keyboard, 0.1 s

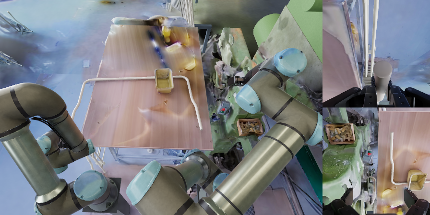R 353 623 533, 1 88 48, -100 -1 2, 88. L -521 1036 557, -2 69 72, -100 0 -3, 18. Camera 1084, 2 83 56, 100 -2 0

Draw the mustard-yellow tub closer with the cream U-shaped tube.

L> s6 x18
